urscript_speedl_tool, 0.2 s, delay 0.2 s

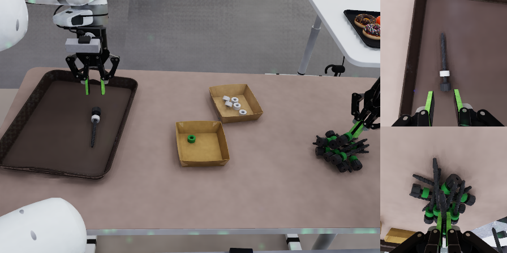R 480 631 705, -42 87 -27, 57 2 -82, 8. L -208 617 801, 4 94 -34, -100 0 -9, 35. Camera 709, 5 67 74, 100 -8 0

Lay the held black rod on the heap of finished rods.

speedl(in_tool([0.025, 0.024, 0.005, 0.00, -0.04, 0.02]), a=5) # right
rq_move(255) # right
speedl(in_tool([0.003, -0.015, -0.005, 0.00, -0.02, 0.04]), a=5) # left
rq_move(153) # left
